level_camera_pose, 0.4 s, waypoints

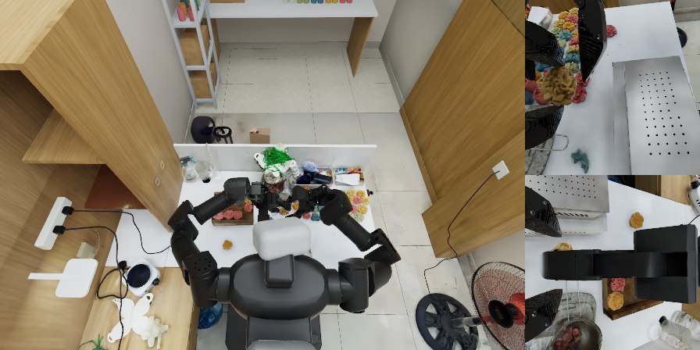R 94 1199 546, -63 78 8, 5 -6 100, 68. L 87 1209 548, 52 85 3, -85 52 6, 49. Camera 1395, -2 85 53, 100 2 0
R524800386437578508505494600068 L522802387552585503415552506049

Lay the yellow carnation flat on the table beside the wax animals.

R522801386437578507504494600046 L522802387552585503415552506031
